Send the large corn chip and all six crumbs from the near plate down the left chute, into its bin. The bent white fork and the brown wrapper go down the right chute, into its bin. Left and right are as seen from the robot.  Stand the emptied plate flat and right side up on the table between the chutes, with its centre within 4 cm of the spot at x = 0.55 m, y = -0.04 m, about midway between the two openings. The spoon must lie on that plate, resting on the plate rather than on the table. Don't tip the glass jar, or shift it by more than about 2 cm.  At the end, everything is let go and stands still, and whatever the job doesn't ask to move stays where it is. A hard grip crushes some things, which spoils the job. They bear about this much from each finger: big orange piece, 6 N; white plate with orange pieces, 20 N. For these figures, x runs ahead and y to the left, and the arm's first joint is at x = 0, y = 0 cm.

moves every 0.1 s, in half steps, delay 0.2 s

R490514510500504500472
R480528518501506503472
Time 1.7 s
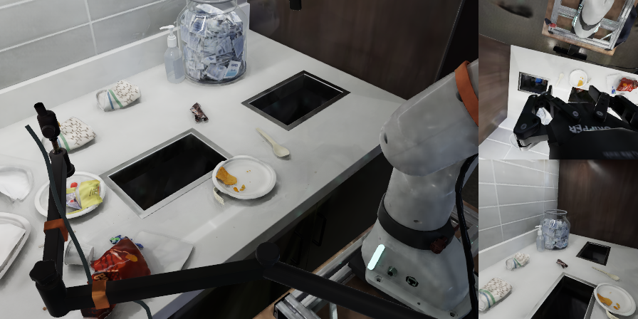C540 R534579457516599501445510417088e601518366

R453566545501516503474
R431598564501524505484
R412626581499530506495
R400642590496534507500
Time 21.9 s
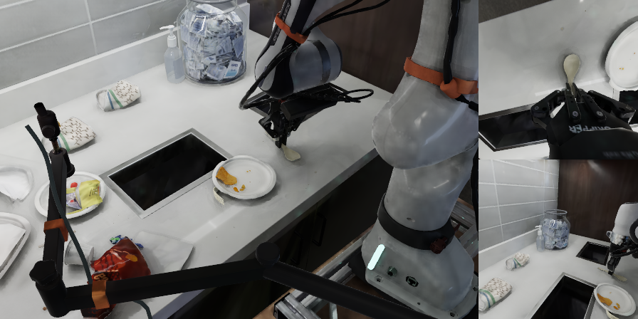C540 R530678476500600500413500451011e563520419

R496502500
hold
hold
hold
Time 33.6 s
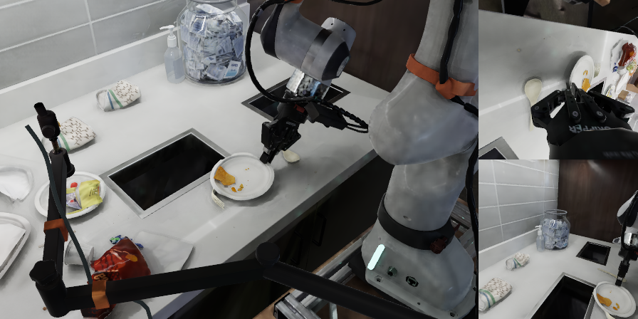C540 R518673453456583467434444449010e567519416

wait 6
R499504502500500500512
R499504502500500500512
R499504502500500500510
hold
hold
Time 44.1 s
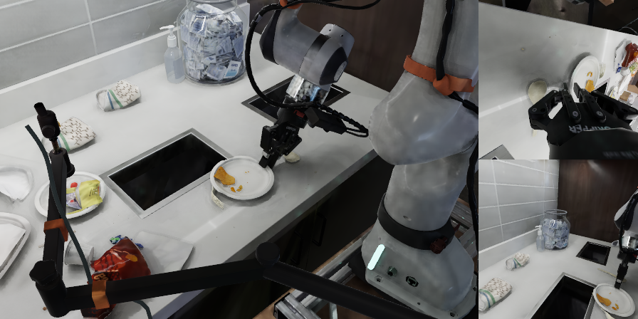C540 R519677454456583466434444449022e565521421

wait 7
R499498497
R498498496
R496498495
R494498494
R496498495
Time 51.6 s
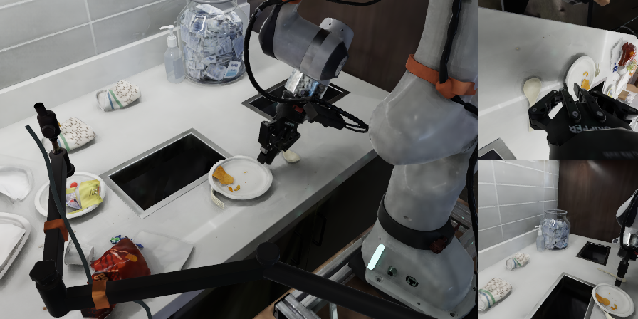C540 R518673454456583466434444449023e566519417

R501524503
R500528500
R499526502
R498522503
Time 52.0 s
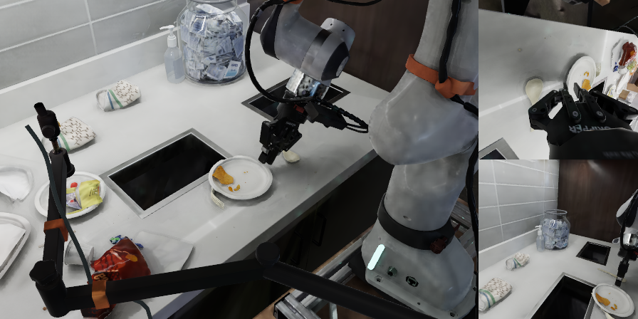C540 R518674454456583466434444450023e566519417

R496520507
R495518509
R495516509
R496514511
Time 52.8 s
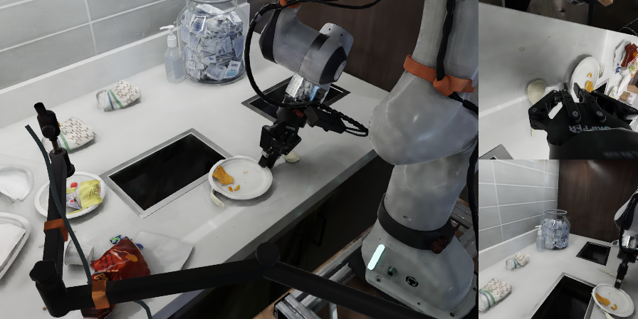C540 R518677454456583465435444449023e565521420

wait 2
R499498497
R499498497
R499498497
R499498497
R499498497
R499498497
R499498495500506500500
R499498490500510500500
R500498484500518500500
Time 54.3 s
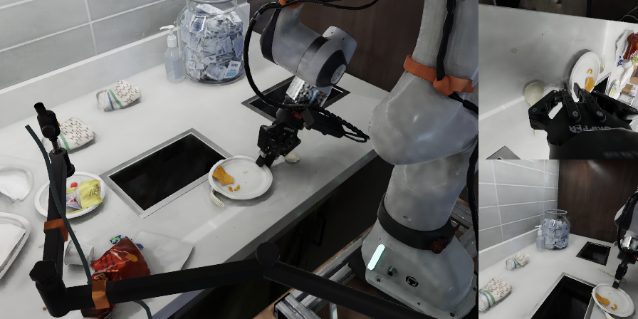C540 R517677454452583471429444457022e565521420

R508496482
R508496486
R506496490
R505496491
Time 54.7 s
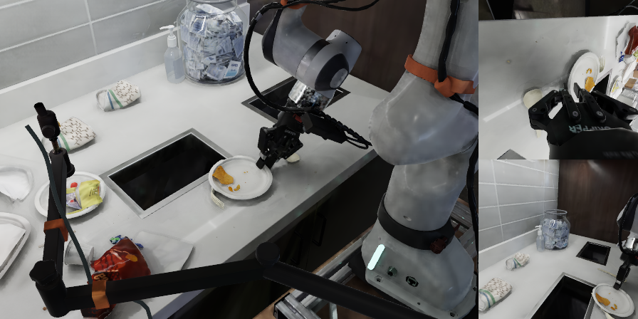C540 R517677453451583473427444460022e565520418

R505496491
R503496495
R501496498
R499496502
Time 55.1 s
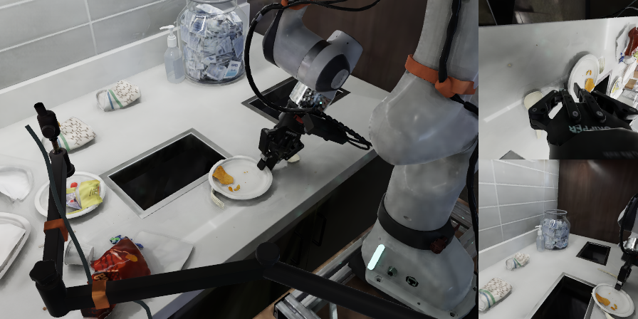C540 R518677451451583473427444460022e565520417

R498496503
R498498503
hold
hold
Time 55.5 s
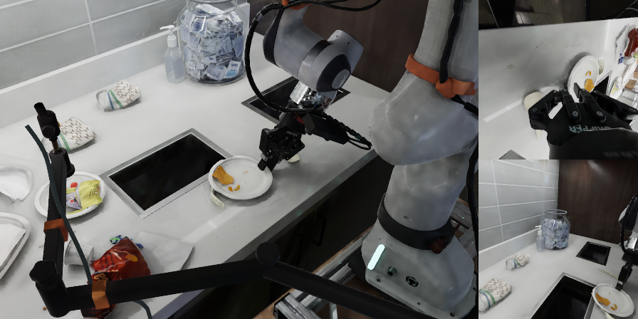C540 R518677451451583474427445460022e565519417

hold
R499500502499500502488
R499500502499500502488
R499500502499500502490
hold
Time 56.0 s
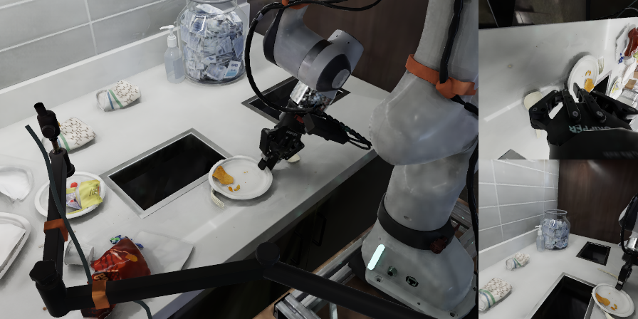C540 R518677451451583474427445460010e566519417

hold
hold
hold
hold
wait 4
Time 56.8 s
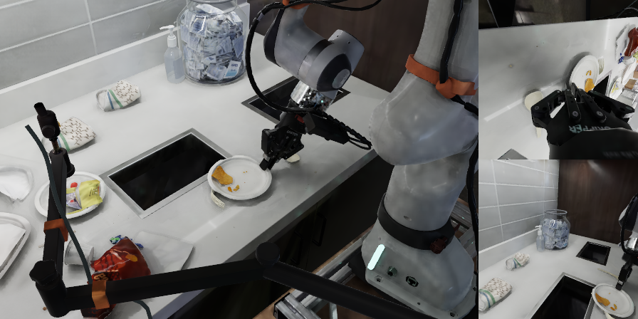C540 R518677451451583474427444460010e566519417

R499496502
R499490502
R501484503
R502478501
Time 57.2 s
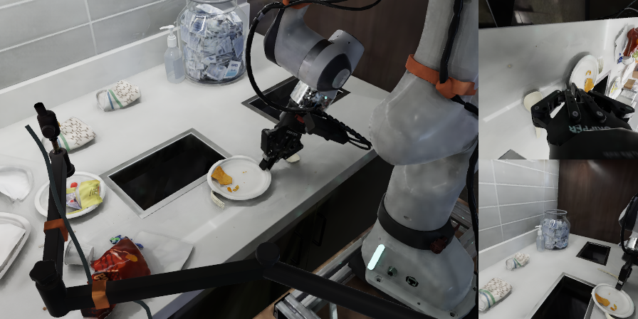C540 R518676451450583473428444460010e566519417

R503478499
R504482498
R506486497
R508490493
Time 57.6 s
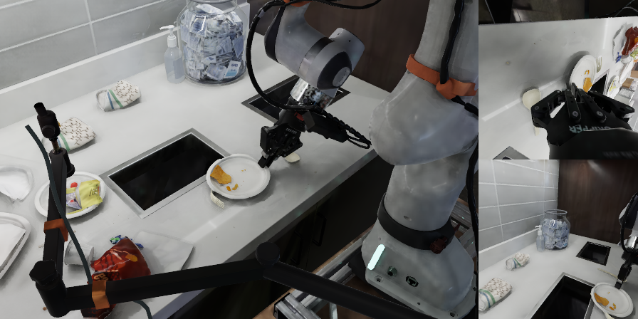C540 R517675452449582474428443460010e566519416

R509492492
R509494492
R509494492
R507494492
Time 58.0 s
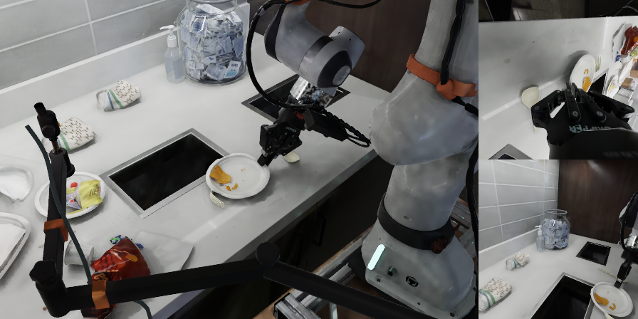C540 R517674452449582474428443460010e566518415

R506496494
R502498497
hold
hold
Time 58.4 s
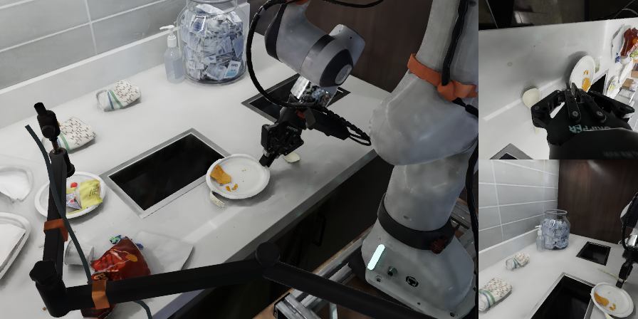C540 R518673452450583473428444460010e567518414

hold
hold
R499502502500500500512
R499502502500500500512
R499502502500500500510
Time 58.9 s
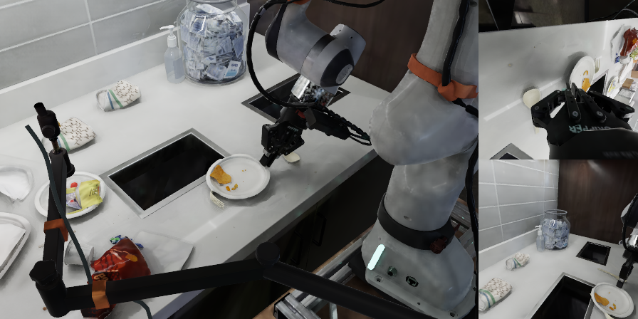C540 R518673451450583474428444460012e567518413

hold
hold
hold
hold
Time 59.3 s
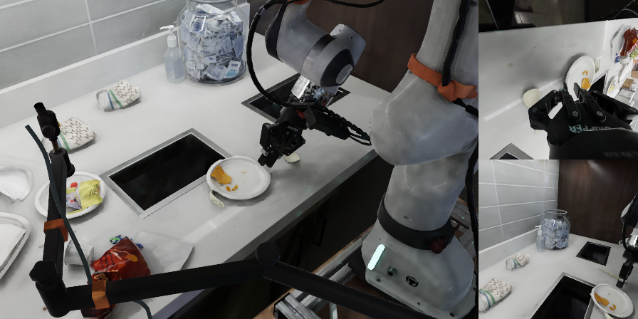C540 R518673452450583474427444460023e567518414

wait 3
R502506504
R506508506
R506516506
R504524505
R502524504
R500524504
R499520506
R499516509
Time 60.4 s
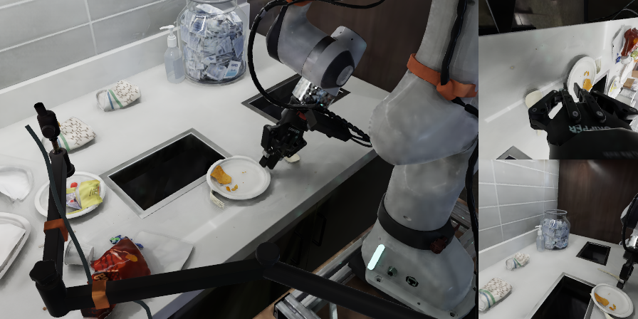C540 R519675451451583473427444461023e567518415

R498512511
R498510511
R498508511
R499508509
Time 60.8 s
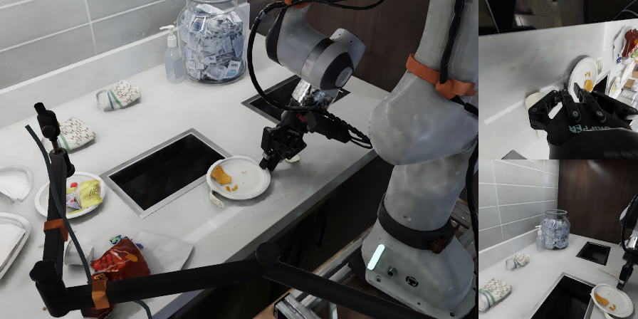C540 R519676451451583472427444461023e566519416

R499508509
R500508507
R501506505
R501504503
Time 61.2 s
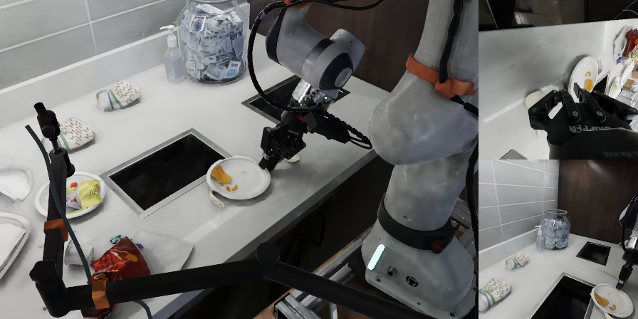C540 R519676452450582473428443460023e566519417

hold
hold
hold
hold
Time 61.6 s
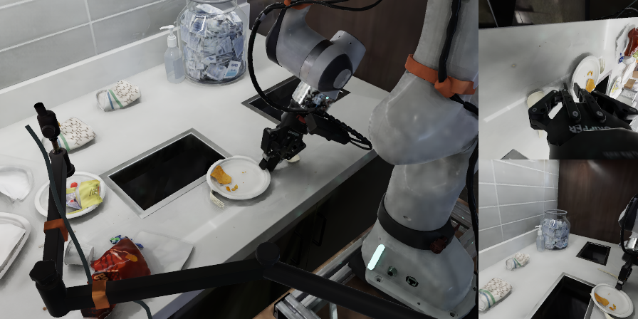C540 R519677452450583473428444460023e566520418

R497498498
R495498497501502498500
R492498493501504498500
R489496491501506498500
R488496489498506499500
R491496488
R495498488
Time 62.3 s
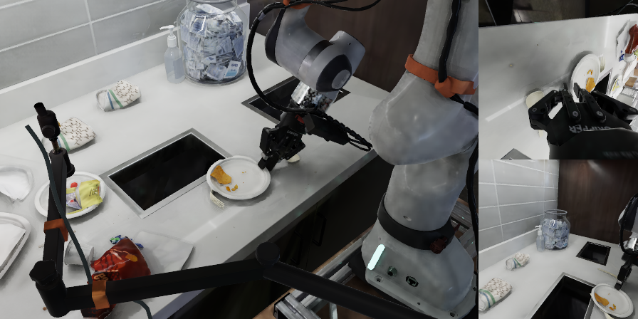C540 R517677452450583475427444462023e565520418

R499498490
R500498488
R500498488
R500498488
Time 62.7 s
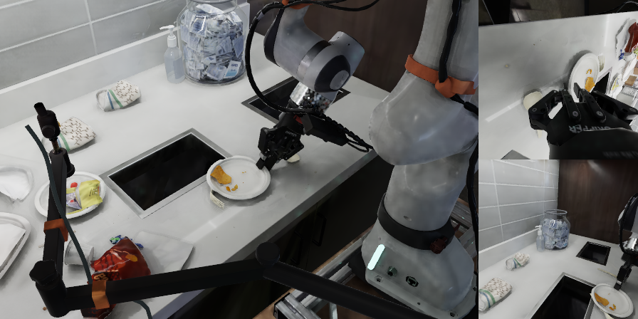C540 R517677452449582475426443463023e565520418

R499498490
R500498493
R501496494
R503496495
R502496497
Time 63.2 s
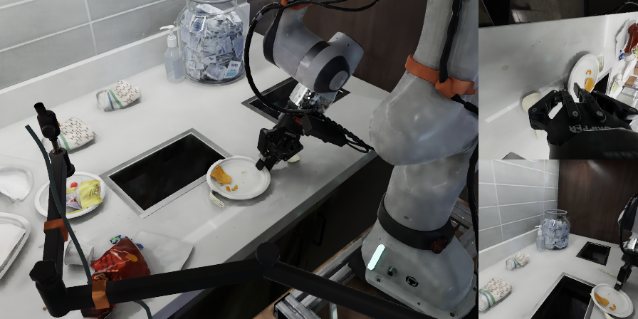C540 R517677451450583475426444463023e565520417

R502496497
hold
hold
R500496504
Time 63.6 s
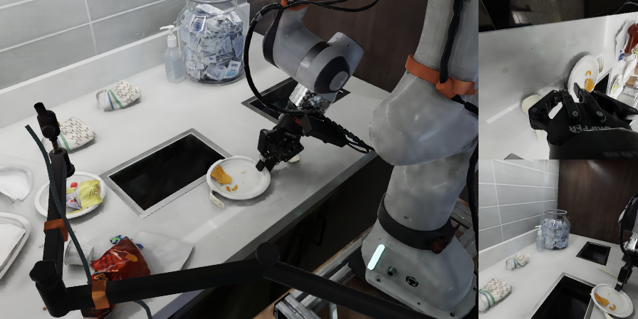C540 R517677450450583475426444463022e565519417

R500498504
R500498504
hold
hold
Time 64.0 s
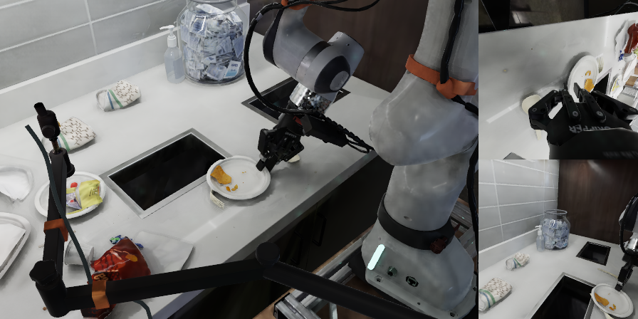C540 R517677451450583475426444463022e565519416

hold
R502500501500500500488
R502500501500500500488
R502500501500500500490
R502500501
R502500501
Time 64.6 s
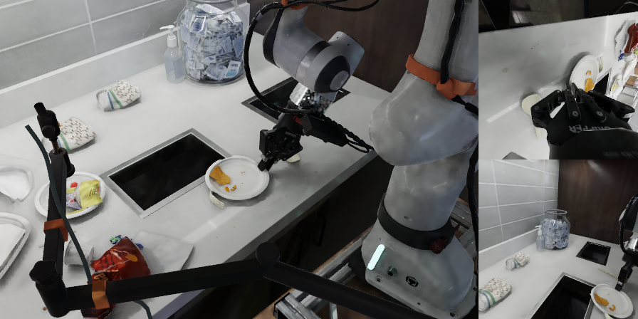C540 R517677451450583475426444463010e565519416

R502500501
R502500501
R502500501
R502500501
R502500501
R502500501
hold
R500496500
R500490500
R500482500
R500476500
R502480497
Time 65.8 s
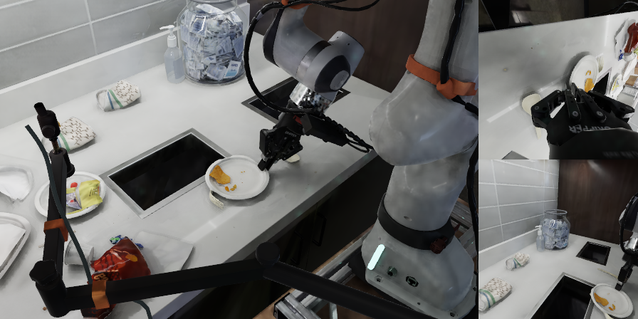C540 R517676451450583476426444463010e566519416

R501484494
R501490491
R502494489
R501498491
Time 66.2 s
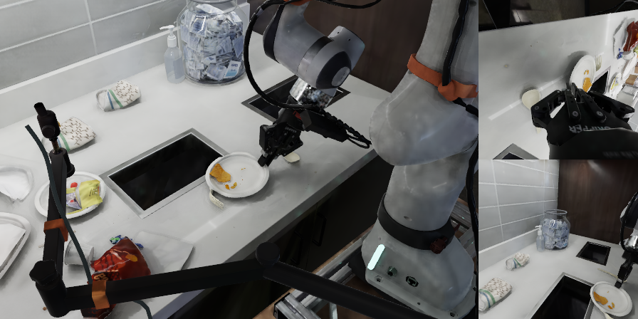C540 R517674452450583477425445463010e566518414

R501498491
R498498492
R497496494
R498496496
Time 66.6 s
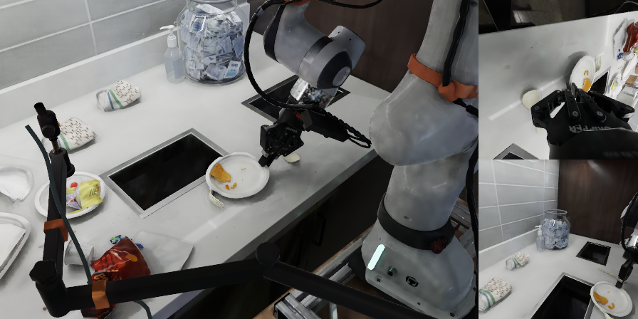C540 R517674451450583476425445463010e567518413

R498498499
R498498499
hold
hold
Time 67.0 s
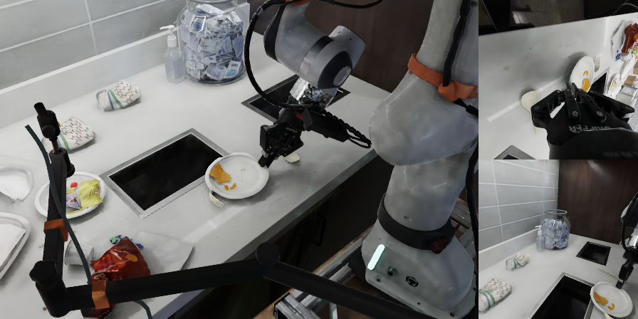C540 R517674451450583475426444463010e567518413

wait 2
R500500500500500500512
R500500500500500500512
R500500500500500500510
hold
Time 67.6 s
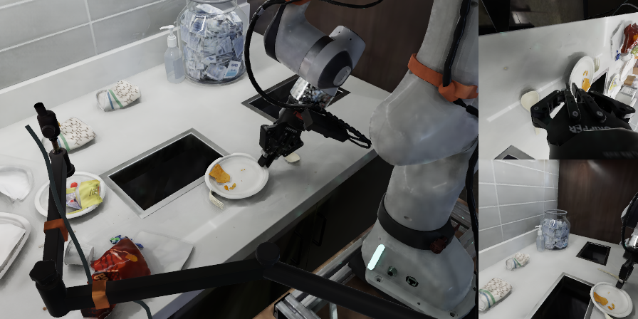C540 R517673451450583475426444463022e567518413

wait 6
R503504502
R507508504
R509514505
R507522504
R505524503
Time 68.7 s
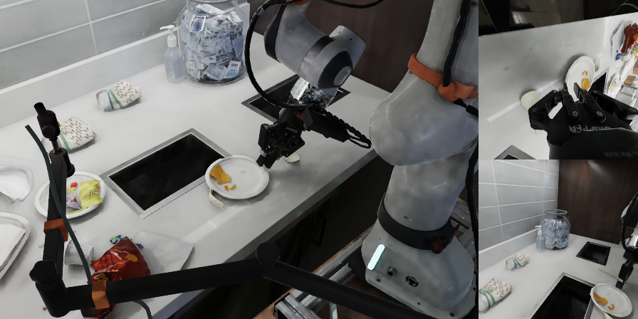C540 R517674451450583475426444464023e567518413

R503526502
R502524504
R501522505
R500520507
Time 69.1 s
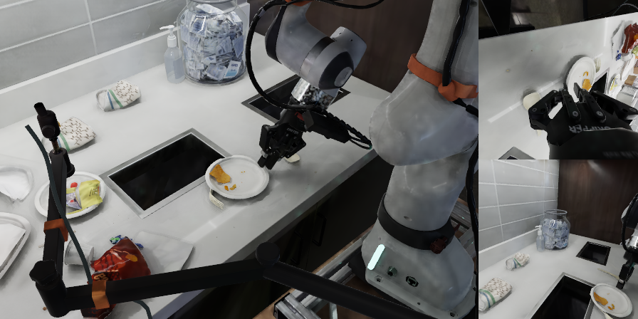C540 R518674450450583475425444464023e567518414

R499518509
R499518509
R498516511
R496514511
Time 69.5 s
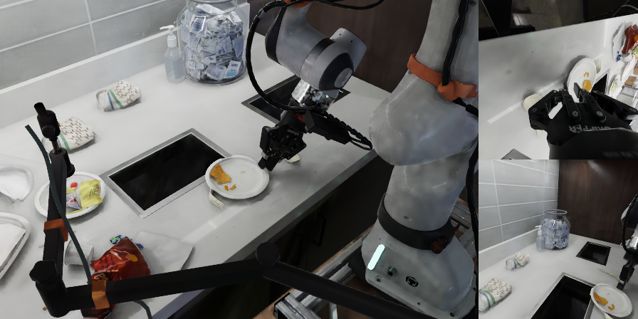C540 R518675450450583474426444464023e566518415

R496510511
R498506508
R500502504
hold
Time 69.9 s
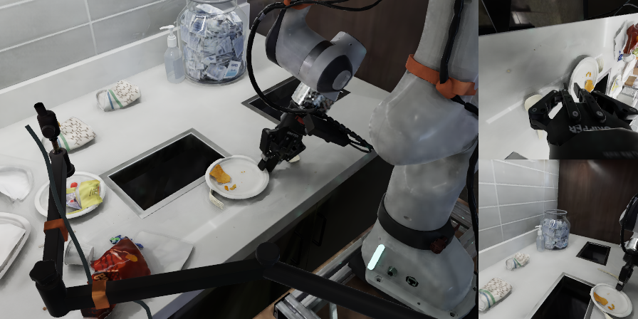C540 R518677451450582474426443463023e566519417

hold
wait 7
R498498496501502498500
R493498496
R491498495500504500500
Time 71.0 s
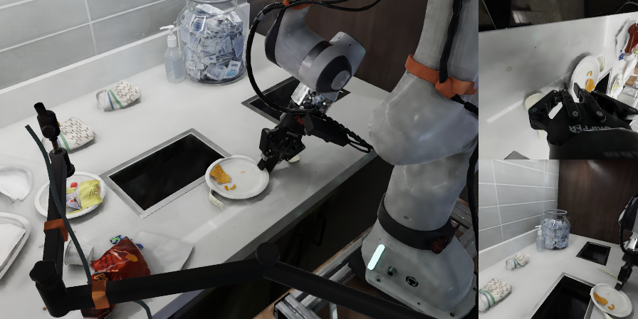C540 R518677452450583475426444463022e565520417

R491496492
R492496491
R493496492
R495496493
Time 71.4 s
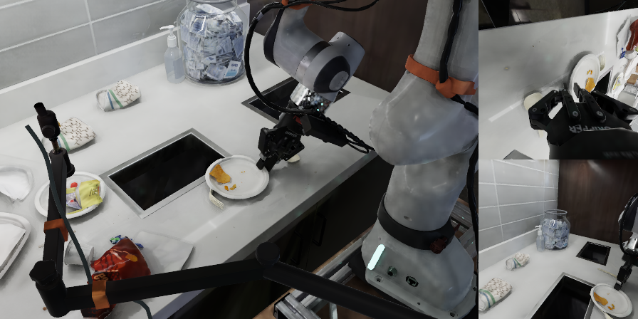C540 R517677452449583477425444464022e565520417

R497496494
R497496494
R497496494
R497496494
R497496494
R499496495
R499496497
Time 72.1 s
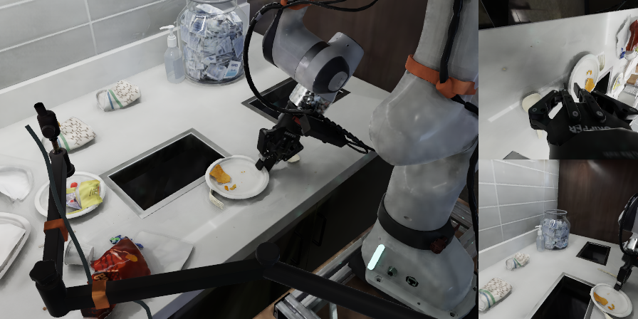C540 R516677452449583476425444464022e565519417

hold
hold
hold
hold
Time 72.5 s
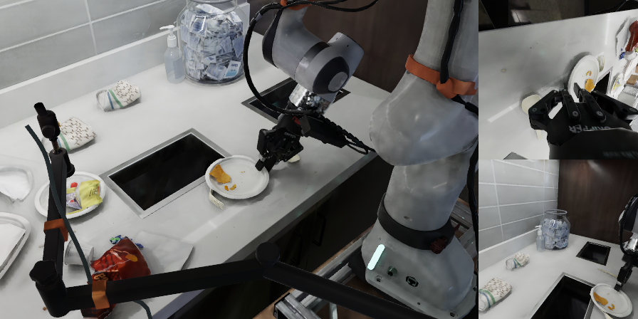C540 R516677451450583476425444464022e565519417

hold
hold
hold
hold
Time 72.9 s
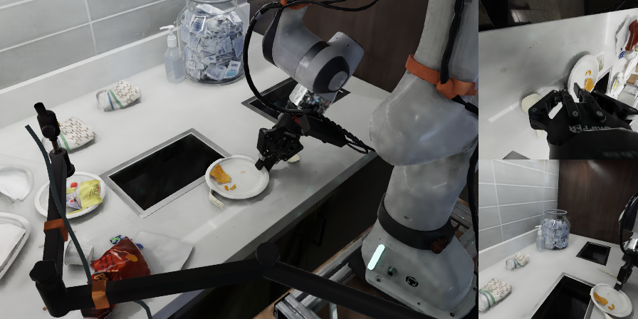C540 R516677451449583476425444465022e565519416

R499500497500500500487
R499500497500500500487
R499500497500500500490
hold
hold
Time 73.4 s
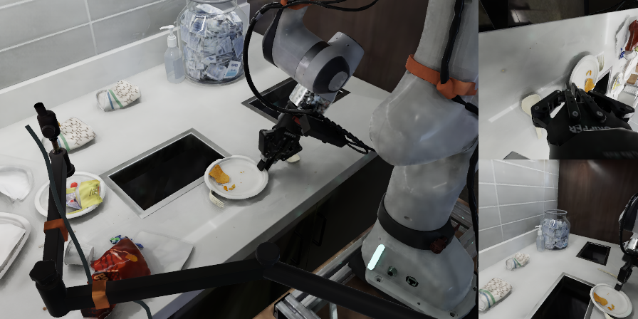C540 R516677451450583476425444465010e565519416

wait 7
R501494503
R501490503
R502482501
R501478498
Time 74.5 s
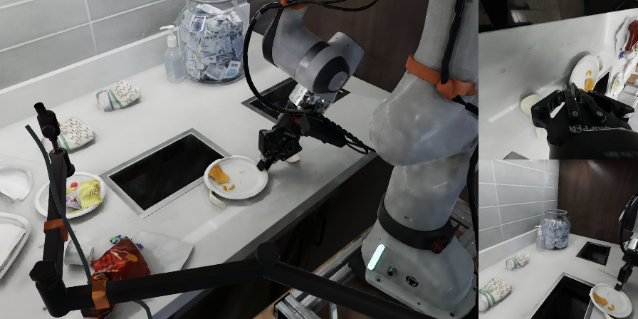C540 R516676451449583477425444465010e565519415

R502482497
R504486498
R505494496
R506498497
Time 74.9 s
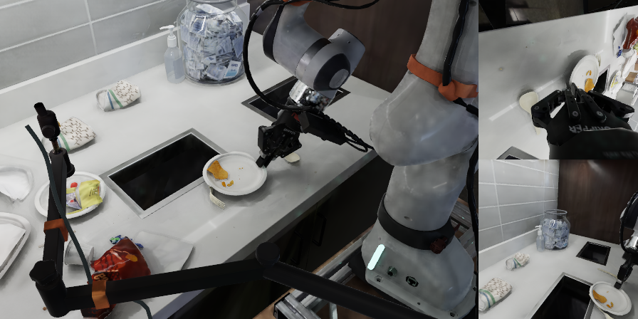C540 R516674452448583478425444465010e566518413

R507500495
R506500497
R505500499
R504500500
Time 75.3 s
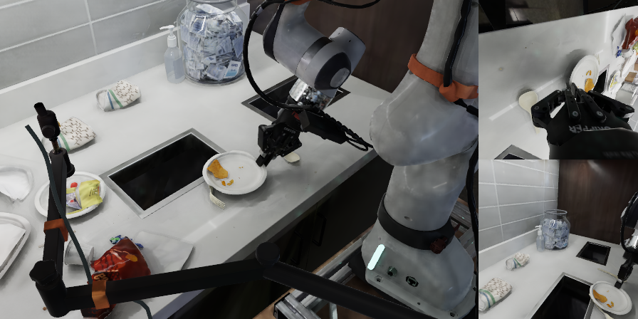C540 R516674451449583477425444465010e566518413

hold
hold
hold
hold
